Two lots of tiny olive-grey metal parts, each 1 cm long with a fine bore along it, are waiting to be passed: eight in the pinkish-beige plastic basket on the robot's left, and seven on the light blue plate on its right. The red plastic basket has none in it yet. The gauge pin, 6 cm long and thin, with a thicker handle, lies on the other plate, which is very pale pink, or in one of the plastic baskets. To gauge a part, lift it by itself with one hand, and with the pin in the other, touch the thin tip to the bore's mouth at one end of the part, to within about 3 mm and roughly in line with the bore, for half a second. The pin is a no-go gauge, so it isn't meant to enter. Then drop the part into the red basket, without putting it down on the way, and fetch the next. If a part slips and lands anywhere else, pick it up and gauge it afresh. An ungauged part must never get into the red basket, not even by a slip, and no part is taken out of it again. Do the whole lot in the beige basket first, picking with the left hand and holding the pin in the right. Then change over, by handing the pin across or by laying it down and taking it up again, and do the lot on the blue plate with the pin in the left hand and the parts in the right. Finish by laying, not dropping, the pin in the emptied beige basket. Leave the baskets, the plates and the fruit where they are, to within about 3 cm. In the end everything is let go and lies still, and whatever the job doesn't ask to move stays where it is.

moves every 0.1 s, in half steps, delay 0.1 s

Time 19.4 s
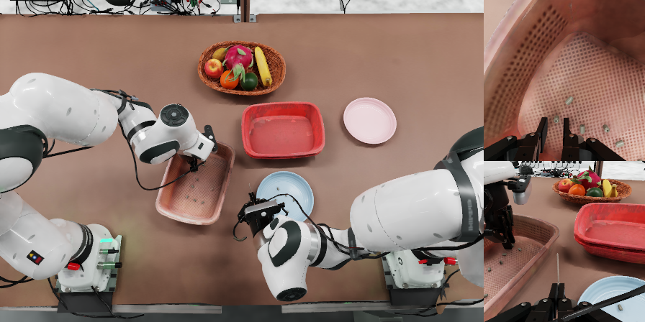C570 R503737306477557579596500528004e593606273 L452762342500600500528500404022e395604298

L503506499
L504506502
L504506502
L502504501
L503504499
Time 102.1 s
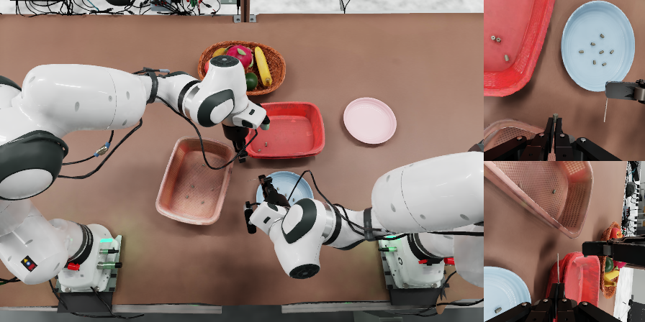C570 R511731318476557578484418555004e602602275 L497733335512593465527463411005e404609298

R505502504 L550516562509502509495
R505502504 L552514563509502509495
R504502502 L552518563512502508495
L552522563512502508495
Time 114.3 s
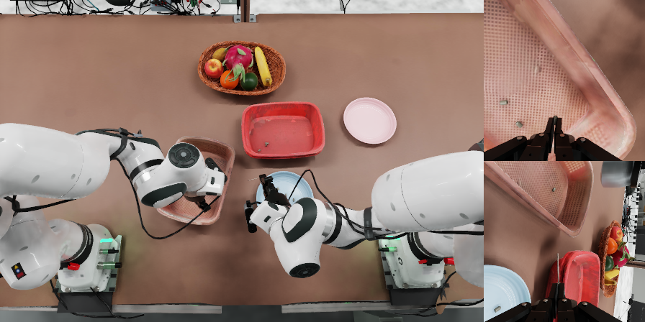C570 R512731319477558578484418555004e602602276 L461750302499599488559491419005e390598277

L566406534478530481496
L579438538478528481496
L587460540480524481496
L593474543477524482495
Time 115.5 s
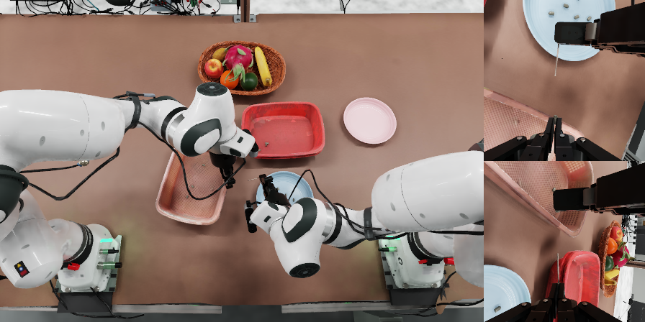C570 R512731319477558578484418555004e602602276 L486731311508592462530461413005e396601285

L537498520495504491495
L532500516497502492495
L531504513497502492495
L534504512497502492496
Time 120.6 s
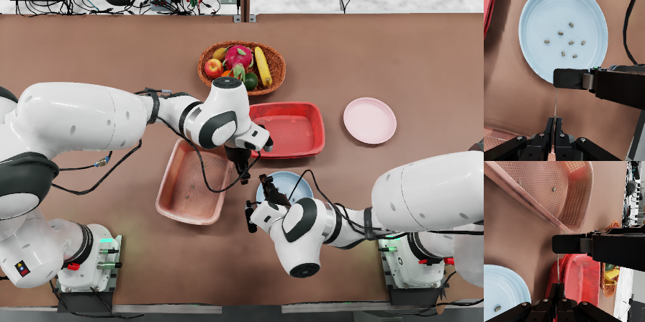C570 R512732319477558578484418555004e602602276 L498733315512591459526458413005e404605290

hold
hold
L496500503
L497500501
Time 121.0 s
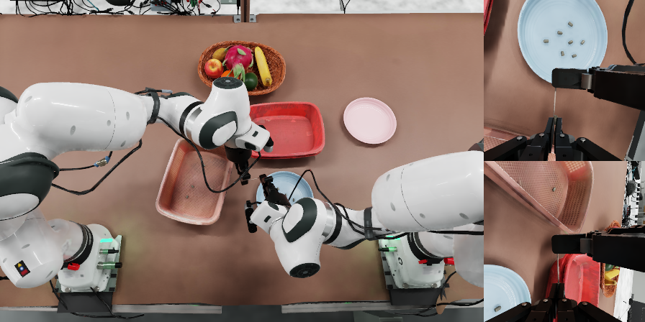C570 R512732319477558578484418555004e602602276 L498732315512591459526458413005e404605290

hold
L499502502
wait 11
L502500501
hold
L502500501
L502500501
hold
hold
hold
hold
hold
hold
hold
hold
R503492490 L474510507
R505486480 L449520513
R506484478 L444522515
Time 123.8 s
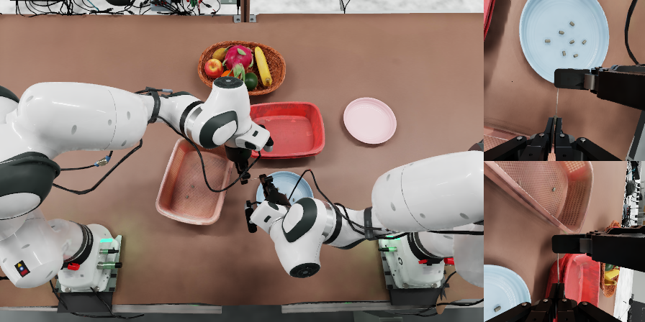C570 R512731319477557578484418555004e603602275 L497733316511591459527458413005e404606291

R509486482 L446520510
R514492489 L458510504
R518498495 L466502497503504495495
R518502495 L470498494503504495495
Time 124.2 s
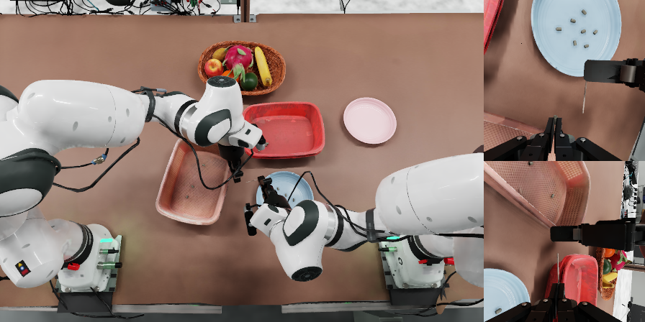C570 R511729317475557578484418555004e604601275 L491736318510590459528458414005e403606291

R515506501 L477488484503504493495
R510510507 L480478477503502493495
R505510512 L489470472503502493495
R503512517 L496466467503502493495
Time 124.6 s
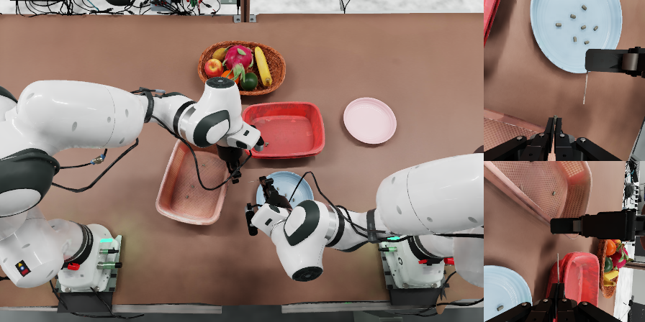C570 R512730317476557578484418555004e604601275 L490736317509590458528457414005e403605291

R501514516 L497472470503502493495
R499512515 L501478476
R498512513 L503486486
R497512510 L504490491
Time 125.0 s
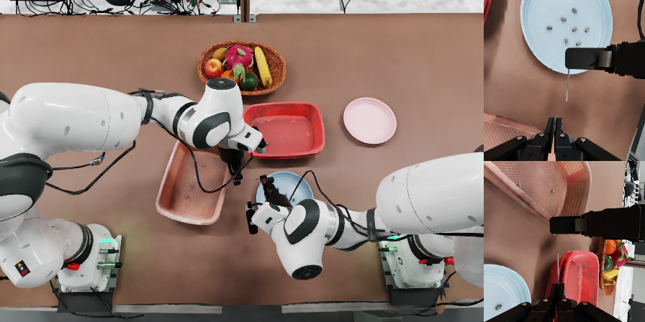C570 R512730318476557578485418555004e604601275 L492734315510591459525458413005e402604289

R497512510 L505490494
R498512508 L512490495
R497512507 L515492496
R496512505 L518492495
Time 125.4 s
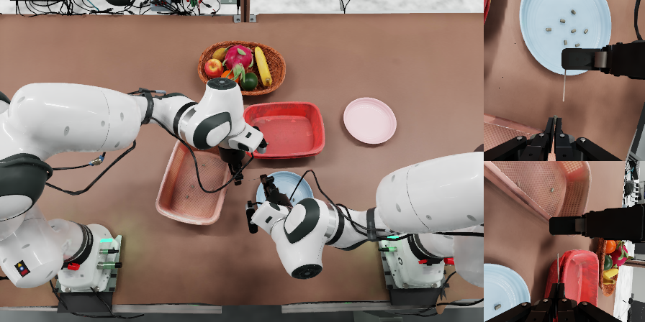C570 R513730319477557579485418555004e604601275 L493733315510591459525458413005e402604289

R494510504 L513496495
R492506503 L510498494
R490500502 L505502494
R488498501 L505502494
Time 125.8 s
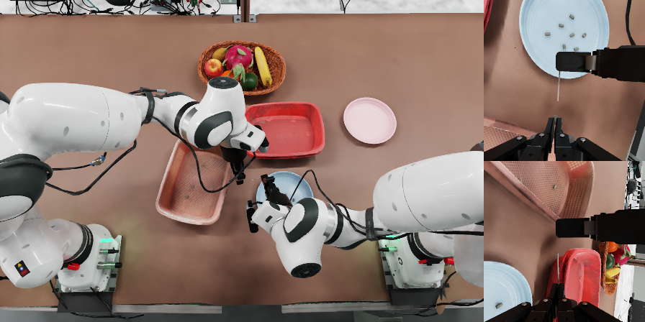C570 R513732319478558578484418556004e603602275 L494732315511591460525458413005e402604289

R491498500 L504502495
R496498500 L504502495
L504500495
hold
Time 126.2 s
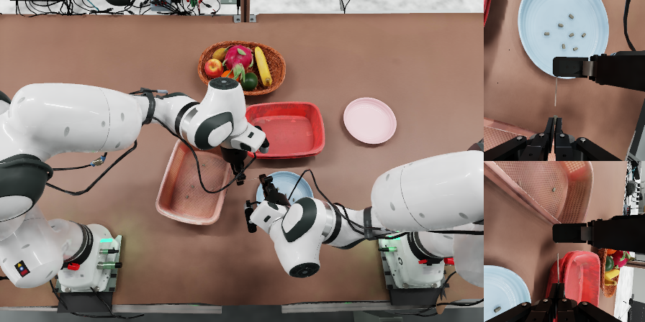C570 R512732319477558578484418555004e602602276 L494732314511591460525458413005e402604289

hold
hold
hold
hold
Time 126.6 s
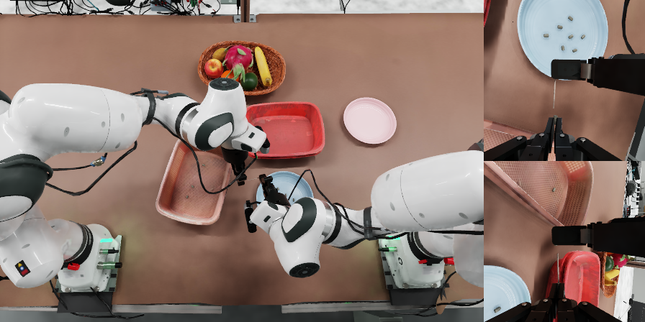C570 R512732319477558578484418555004e602602276 L495732314511591460525458413005e402604289

L496502498
L497502496
L497502496
hold
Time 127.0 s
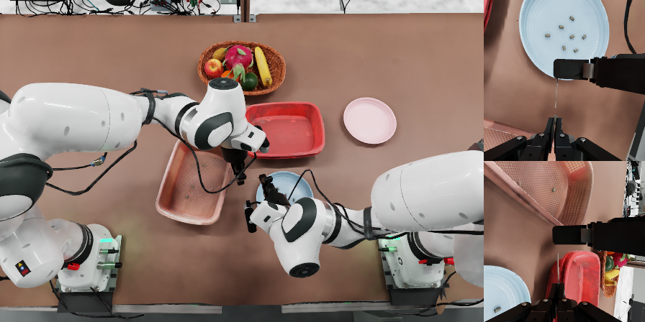C570 R512732319477558578484418555004e602602276 L495733315511591460526458413005e402604289

hold
hold
hold
hold
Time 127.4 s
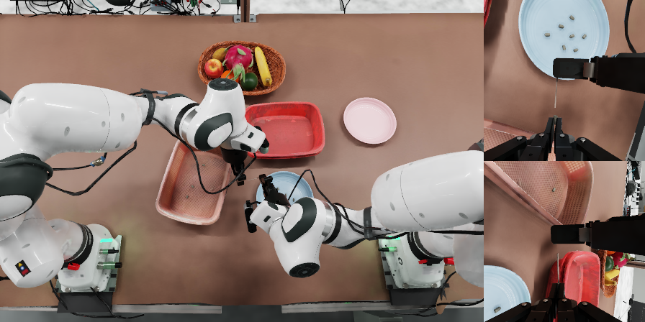C570 R512732319477558578484418555004e602602276 L495733314512591460526458413005e402604289

L502498501
hold
L505498503
L505498503
L507498503
L510498503
L510498503
L512498503
L512498503
L512498503
L512498503
L509500504
L509500504
L505502503
L504504500
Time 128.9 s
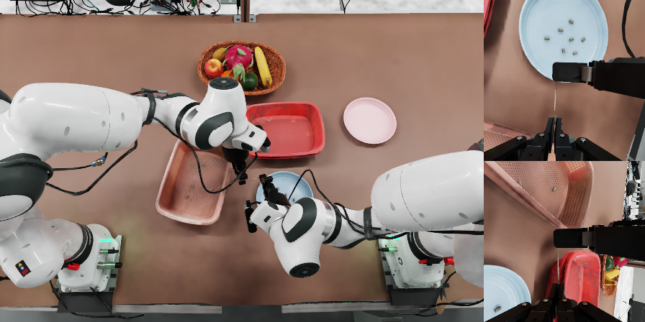C570 R512732319477558578484418555004e602602276 L496732315513591460526458413005e402604290

hold
hold
hold
L496498498
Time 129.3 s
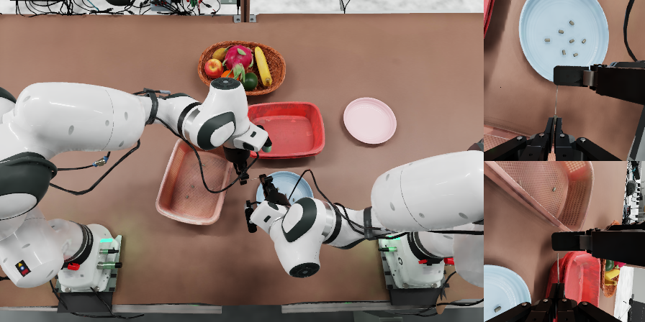C570 R512732319477558578484418555004e602602276 L497733315512591460526458413005e403605290

L496496498
L495496497
L496496500
L496498500
L496498500
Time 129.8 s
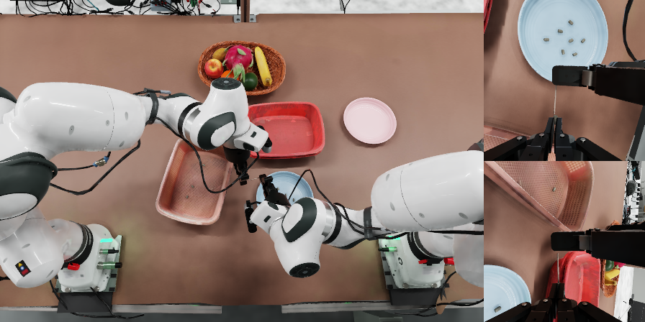C570 R512732319477558578484418555004e602602276 L497733315512591459526458413005e403605290

L495498502
L495498502
L496498503
L496498503
L496498503
L496498503
L496498503
L497498501
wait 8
L500502500
L504502502
L504502502
L506502501
L506502501
L505502503
L505502503
L505502503
L505502503
L505502503
L505502503
L505502503
L504504502
L504504502
L502504501
L502504501
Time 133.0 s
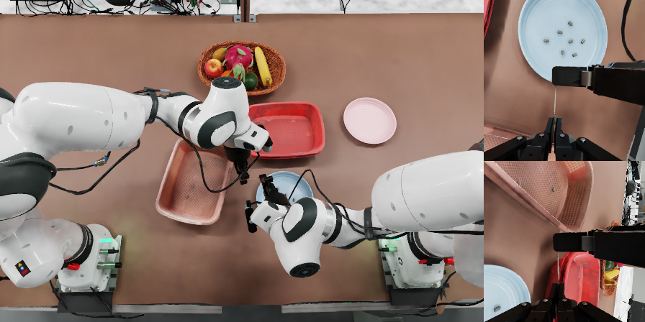C570 R512731319477558578484418555004e602602276 L497732315512591460525458413005e403605290

L502504501
L502504501
hold
hold
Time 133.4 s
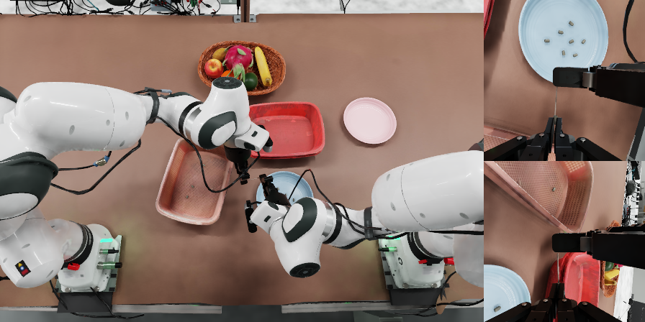C570 R512731319477558578484418555004e602602276 L497733315512591460526458413005e403605290

hold
hold
hold
L501498498
hold
hold
hold
hold
hold
hold
hold
hold
hold
hold
hold
L502498501
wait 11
R497504512 L485494477
R494508522 L466488455
R492510525 L463486449
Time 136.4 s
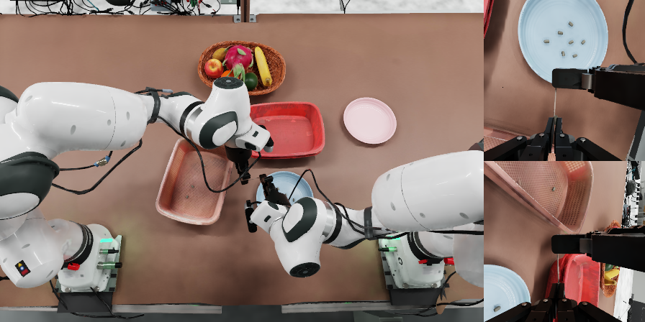C570 R512731320477557579484418555004e602602276 L498733315511591460525458413005e403605290

R490510520 L459486451
R490510511 L462486464
R488512505 L466490474
R488512503 L468494480
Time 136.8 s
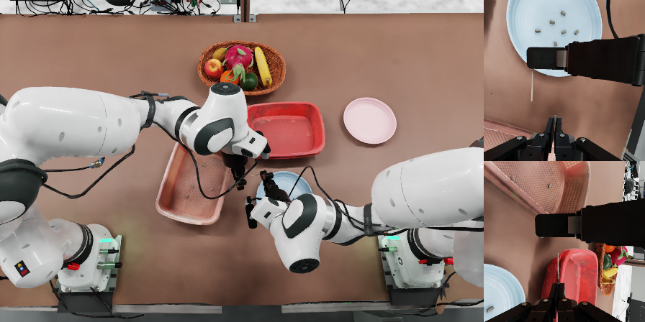C570 R512731322478557579484418555004e602602276 L494731310510591460525458412005e401603288

R491510496 L472502493
R492508489 L474506507
R494506484 L480510519498496495495
R497504479 L484510528498496495496
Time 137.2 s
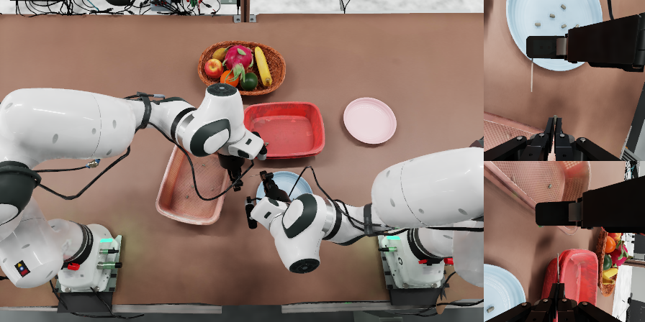C570 R512731322477557579484418555004e602602276 L492731310509591460526459413005e399602287

R498502481 L489510523
R499502484 L499510515
R501502489 L508510506498502495495
R502502492 L515510505498504495496
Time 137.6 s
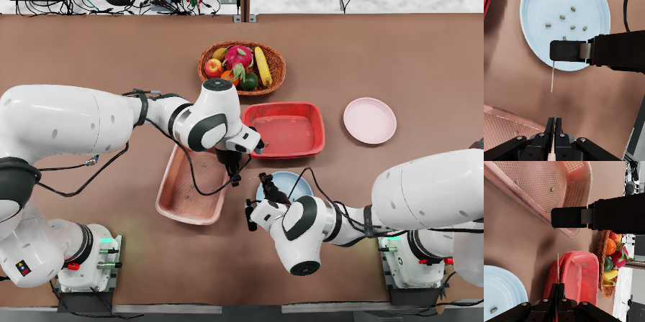C570 R512731320476557579484418555004e602602276 L490731313510591460528459413005e399603287

R502502492 L518510504498504495495
R502502492 L520512505498504495495
R502502492 L521512503
R503502493 L521512503
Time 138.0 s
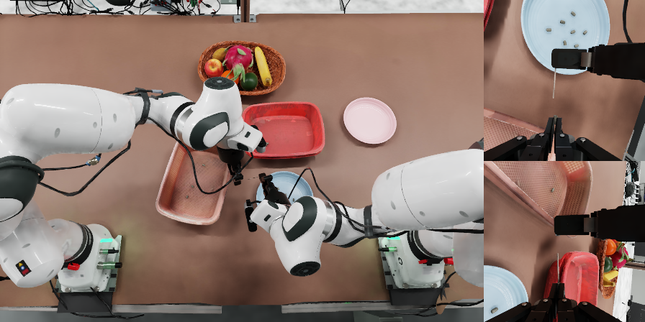C570 R512731320476557578483418555004e602602276 L492731314511591460528459413005e400603288

R504502497 L516512499
R504502500 L511512496
R503500504 L506510496
R503500504 L504510495
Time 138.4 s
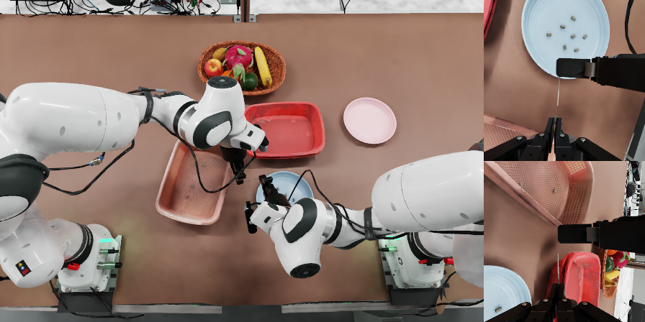C570 R512732319476558578484418555004e602602276 L494731315511591460528459413005e401604289

L503508495
L503508495
L504506497
L503504499
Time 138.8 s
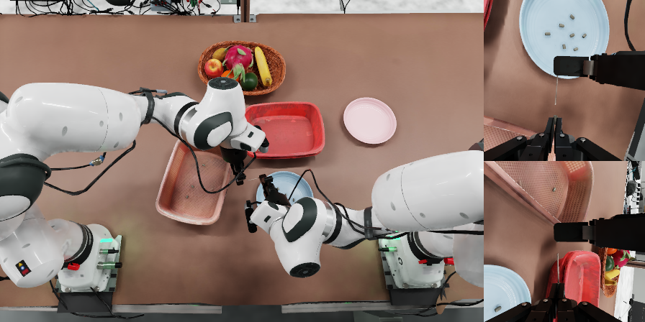C570 R512732319477558578484418555004e602602276 L494732314511591460526458413005e402604289

L504502500
L504500502
L504498502
hold
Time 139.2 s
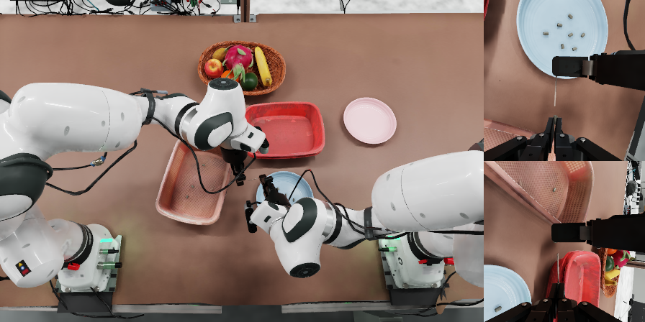C570 R512732319477558578484418555004e602602276 L494733314511591459525457413005e402604290

hold
hold
hold
hold
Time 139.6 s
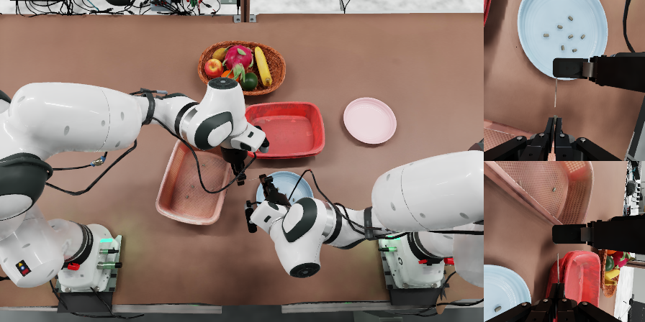C570 R512732319477558578484418555004e602602276 L495732314512590459525457413005e402604290

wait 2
L500500500
L504502502
L505502503
L506502501
L508502502
L508502502
L509502504
L509502504
L507502503
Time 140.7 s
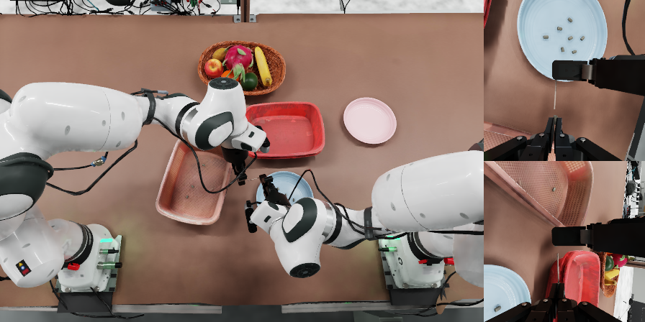C570 R512731319477558578484418555004e602602276 L495732314512590459525457413005e402604290

L505502503
L505500503
L504500502
L504500502
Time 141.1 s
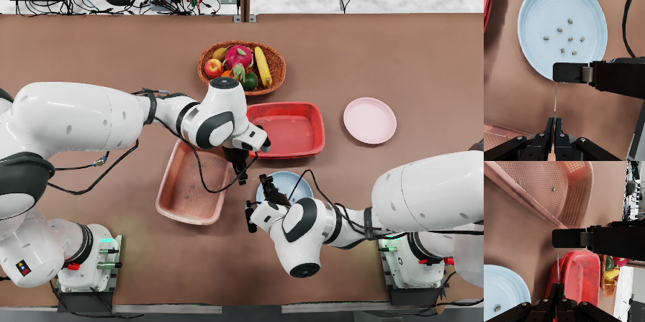C570 R512731319477558578484418555004e602602276 L496732315512590459525457413005e402605290

hold
hold
hold
hold
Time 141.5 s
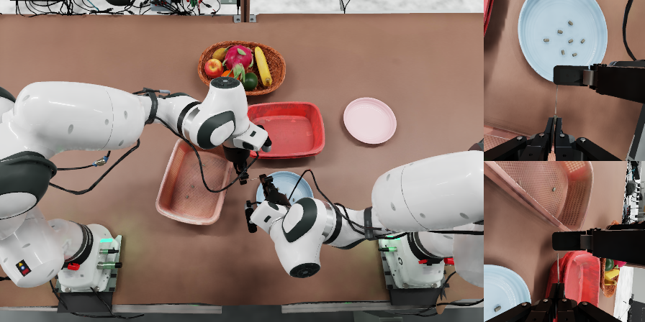C570 R512731319477558578484418555004e602602276 L497733315513590459525457413005e403605290

hold
L501498498
L503498499
hold
L503500499
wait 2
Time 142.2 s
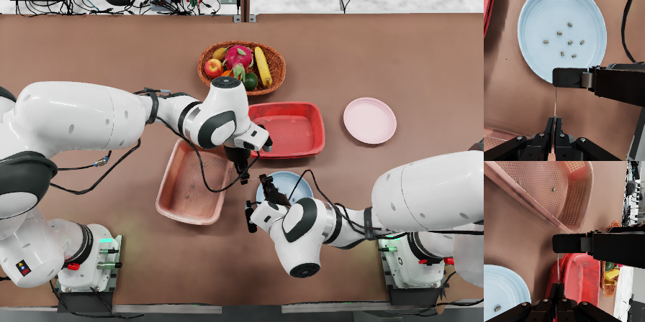C570 R512731319477558578484418555004e602602276 L497732315513590459525457413005e403605291

hold
hold
hold
hold
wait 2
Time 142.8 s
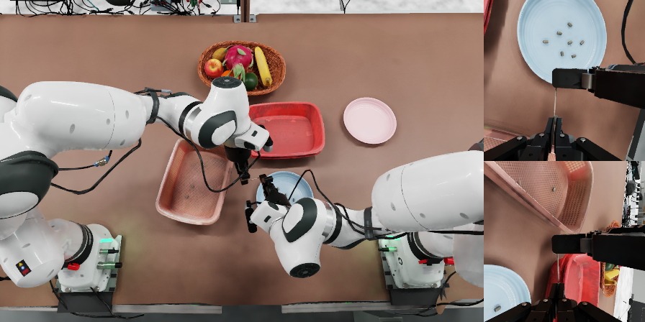C570 R512731319477558578484418555004e602602276 L498732315513590459525457413005e403605291

hold
hold
hold
hold
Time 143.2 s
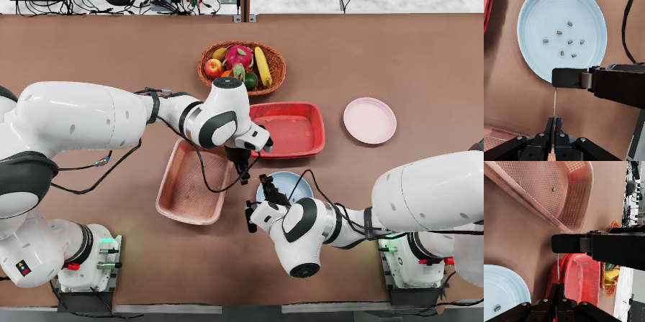C570 R512731319477558578484418555004e602602276 L497732315512590459526457413005e403605291

hold
hold
L501500503
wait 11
L503500499
hold
hold
L503502499
hold
hold
hold
hold
hold
hold
hold
hold
L488500497
L475500492
L457500506
L442502519
L447500545
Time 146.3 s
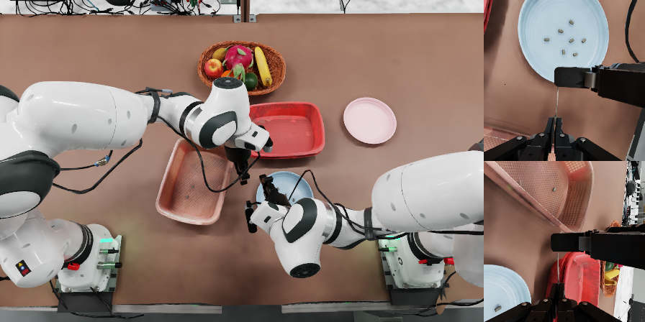C570 R512731319477558578484418555004e602602276 L496733315511590459526457413005e404606291

L459498567
L479496579504504497495
L497496583505506498496
L522500582506506501496
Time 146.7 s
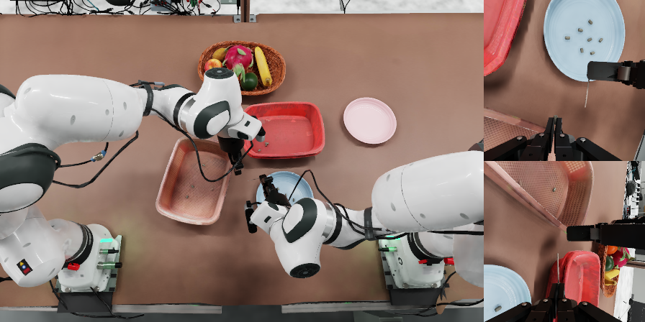C570 R512731319477558578484418555004e602602276 L492734325512591461529459413005e403606293

L538506578508506502496
L550510575510506503496
L555510574509504504496
L560508569511502505495
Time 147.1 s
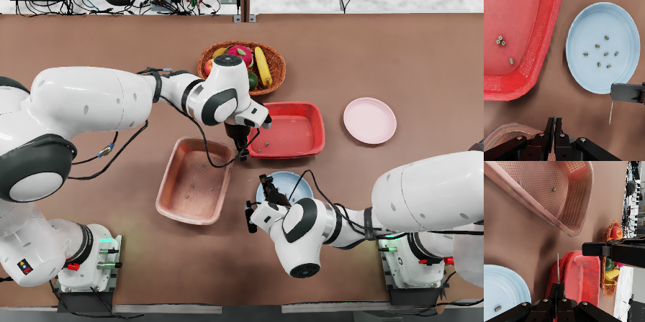C570 R512731319477558578484418555004e602602276 L498734337511594466527465410005e407610298

L562506568511502505496
L562510568513500506496
L562514568514500507495
L556530567514500507496
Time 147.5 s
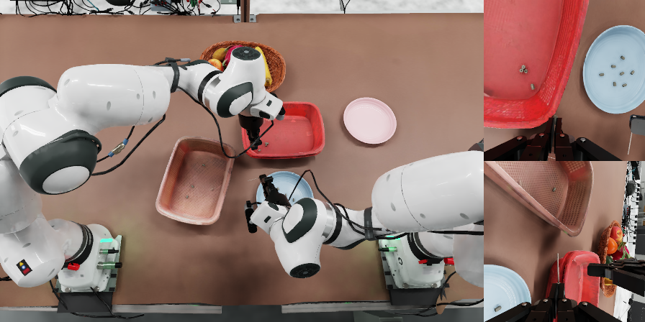C570 R512731319477558578484418555004e602602276 L507735347509596473527472408005e414617302

L553542566514502507495
L541558558514502507495
L533566552513500506496
L526562544512500503496
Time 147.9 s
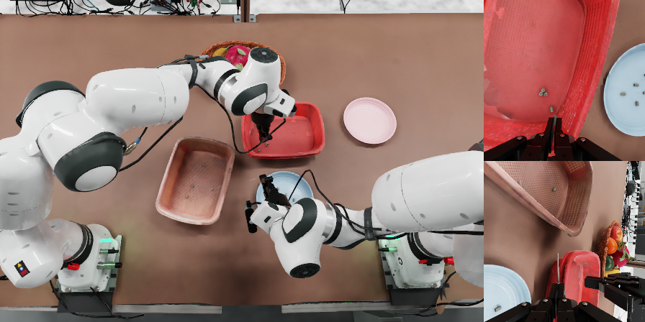C570 R512731319477558578484418555004e602602276 L514741356505598481528480406005e421625305

L522554537513500502495
L516532528509500500495
L511514519
L506500514504500497517
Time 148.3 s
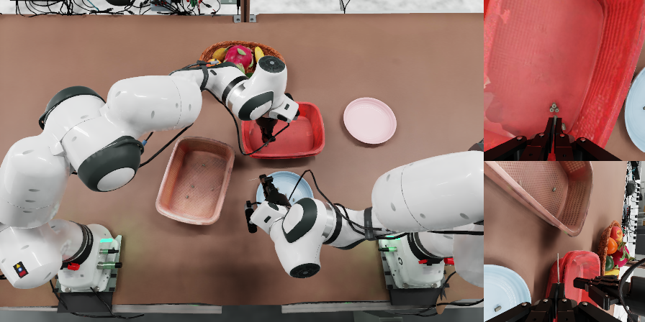C570 R512731319477558578484418555004e602602276 L517750359503599485528485405005e426631307

L503494512504500497517
L499494511503500499517
L497496510503500499506
L498496508
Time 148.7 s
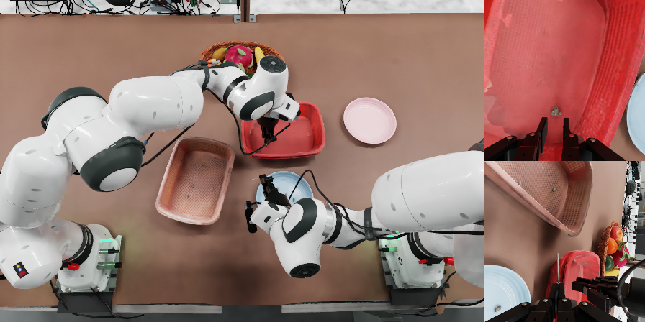C570 R512731319477557578484418555004e602602276 L517750360503599486528486405022e426632307

L498498504
hold
hold
hold
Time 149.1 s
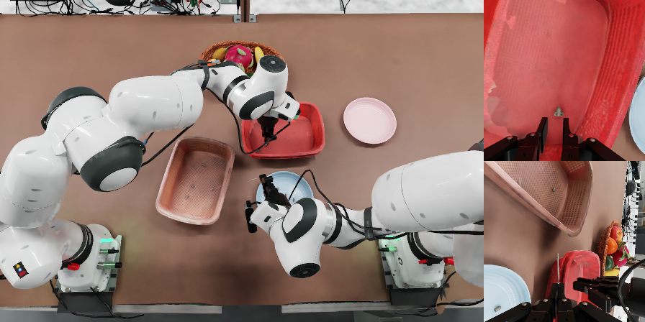C570 R512731319477557579484418555004e602602276 L517750361503599487528486405022e426632307

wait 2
L482462487501486503500
L466426474503474504500
L445418458502468505500
L425422444504466506500
L409448431504468506500
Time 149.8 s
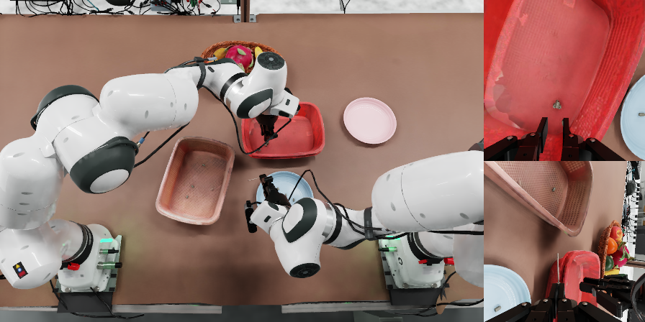C570 R512731319477557579484418555004e602602276 L515743360504599488539488409022e423627305

L402472428504470506500
L400490427502472505500
L402496428502474505500
L403496430503474504500
